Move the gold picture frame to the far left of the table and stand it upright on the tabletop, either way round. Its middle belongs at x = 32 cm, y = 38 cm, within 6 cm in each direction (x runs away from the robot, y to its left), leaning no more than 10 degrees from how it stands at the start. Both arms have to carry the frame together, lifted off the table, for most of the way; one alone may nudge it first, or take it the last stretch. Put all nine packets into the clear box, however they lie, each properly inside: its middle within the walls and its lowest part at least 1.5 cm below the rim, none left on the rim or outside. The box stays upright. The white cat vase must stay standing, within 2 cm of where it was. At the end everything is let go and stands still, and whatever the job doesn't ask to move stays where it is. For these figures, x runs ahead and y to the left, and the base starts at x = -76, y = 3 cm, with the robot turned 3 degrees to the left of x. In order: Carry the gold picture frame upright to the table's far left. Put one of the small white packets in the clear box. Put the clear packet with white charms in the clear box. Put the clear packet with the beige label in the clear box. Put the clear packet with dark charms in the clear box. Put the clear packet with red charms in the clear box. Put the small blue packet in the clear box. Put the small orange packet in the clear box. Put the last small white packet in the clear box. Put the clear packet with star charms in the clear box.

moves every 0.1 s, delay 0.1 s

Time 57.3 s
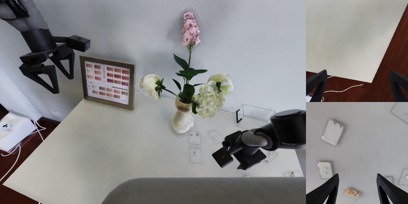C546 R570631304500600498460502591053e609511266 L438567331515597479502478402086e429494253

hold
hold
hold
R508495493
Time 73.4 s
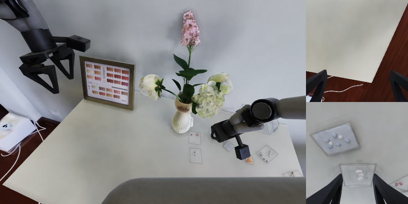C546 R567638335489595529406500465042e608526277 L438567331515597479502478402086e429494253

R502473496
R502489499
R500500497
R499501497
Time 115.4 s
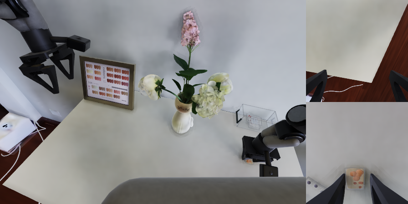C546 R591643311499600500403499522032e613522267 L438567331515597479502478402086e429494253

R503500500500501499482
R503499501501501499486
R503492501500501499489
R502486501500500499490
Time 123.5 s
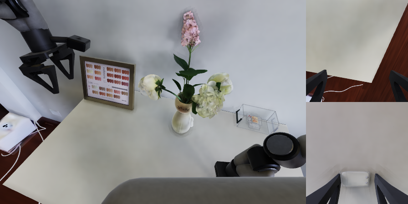C546 R562643289500600500400500508046e612523268 L438567331515596479502478402086e429494253

R503500501500500499482
R503499501500500499487
R503493500500500499489e503497492
R502486500500500499490e504492489
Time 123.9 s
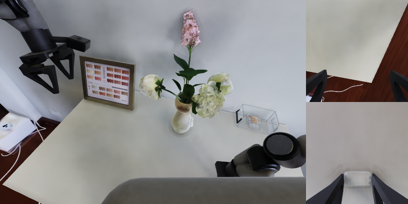C546 R562642289500600500400500507038e612521266 L438567331515596479502478402086e429494253

R502472499500500500490
R502462501500500500490
R503473503
R503489502
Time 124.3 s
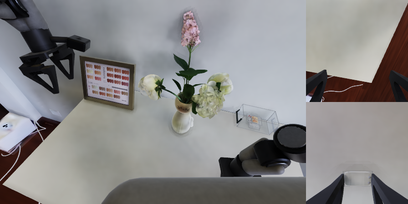C546 R562633289499600500400499507038e613517261 L438567331515596479502478402086e429494253

R502498500
hold
hold
R501499499
hold
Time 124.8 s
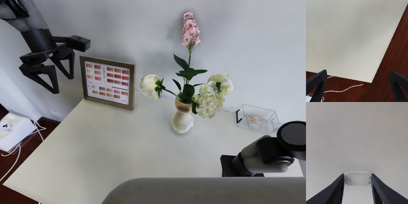C546 R562631290500600501400500508038e613515259 L438567331515596479502478402086e429494253

hold
hold
R508496510500501499490
R515494519501502499490
R528490536502504499490
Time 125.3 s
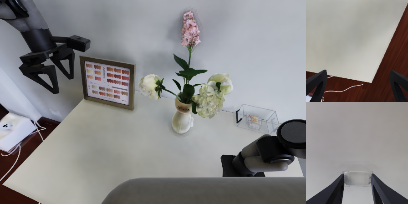C546 R565631292501600500400501508038e613515260 L438567331515596479502478402086e429494253

R535487543502505500490
R540485551504507500490
R540485549503507500490
R539486549502506501490
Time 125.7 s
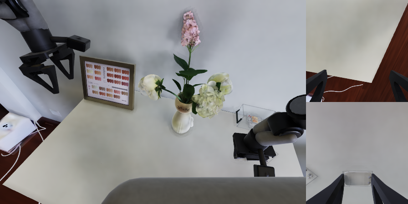C546 R578627308503600502401502515037e613513260 L438567331515596479502478402086e429494253

R539486551503506501490
R536486550502506501490
R536488547501506501490
R536488549502505501490
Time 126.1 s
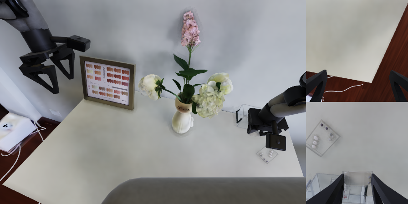C546 R598620331504600505403502526037e611515267 L438567331515596479502478402086e429494253

R535488549502505501490
R531492543502505500490
R528495538501504500490
R516508524
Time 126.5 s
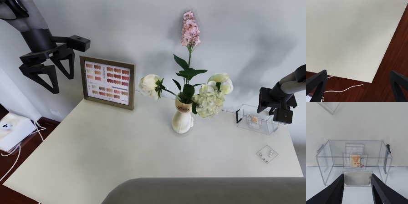C546 R611615348505600508406502533037e608519276 L438567331515596479502478402086e429494253

R507519515501501501490
R498532503
R497537500
R499531500
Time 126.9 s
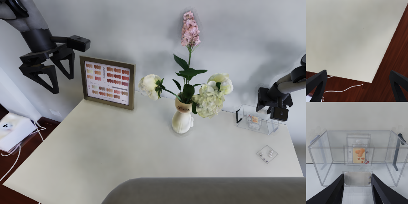C546 R615625352505600508406502534037e606527283 L438567331515596479502478402086e429494253

R498525502
R498512503500500501514
R499503503501500501514
R499499502501500501511
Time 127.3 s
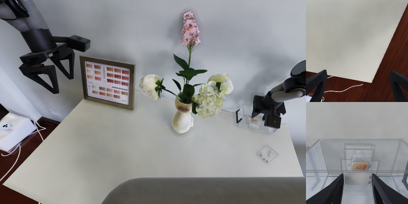C546 R614632352504600507406501534048e605531285 L438567331515596479502478402086e429494253

R499498502
R499498502
R499498502
R499498501
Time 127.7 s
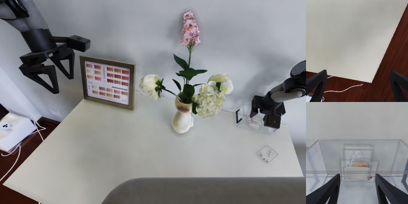C546 R614631352504600507406501534049e605531285 L438567331515596479502478402086e429494253

hold
hold
R499486502
R499472503
R501456492498505501500
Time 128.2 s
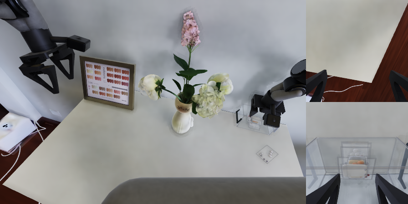C546 R613627354502600509406499534049e606528283 L438567331515596479502478402086e429494253

R504450479496511501500
R507476456492522504511
R507501443489530507511
R508520432486532508514
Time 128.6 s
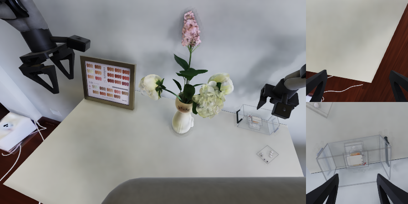C546 R612615344497600503415496553056e609519275 L438567331515596479502478402086e429494253

R506521433487532508509
R504520448491526506509
R502522458492519505505
R500523475495510503500
